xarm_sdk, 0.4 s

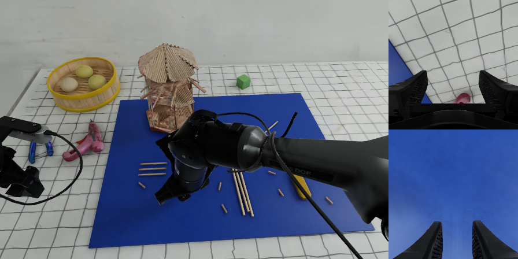R 279 71 47, 14 8 -99, 58 -82 1, 21. L 269 396 107, 11 -5 -99, 31 95 -2, 70. Camera 27 60 535, 66 -2 -75, -3 -100 0
right.set_servo_cartesian([279.5, 70.8, 47.0, 179.1, -9.5, 35.3])
right.set_gripper_position(182)
left.set_servo_cartesian([268.6, 396.5, 106.7, -178.9, 6.7, 161.8])
left.set_gripper_position(592)

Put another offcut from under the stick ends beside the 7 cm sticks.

right.set_servo_cartesian([262.0, 21.2, 44.1, 179.7, -2.8, 27.9])
right.set_gripper_position(186)
left.set_servo_cartesian([268.5, 396.5, 106.6, -179.0, 6.7, 161.8])
left.set_gripper_position(593)
